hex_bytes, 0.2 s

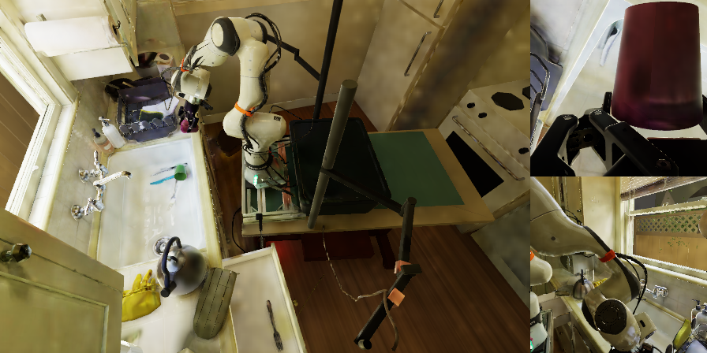R -453 983 1036, -42 83 -37, 70 3 -72, 75. Camera 1273, 0 81 58, 100 0 0

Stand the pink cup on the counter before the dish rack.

90D6B771F91466E95E99E
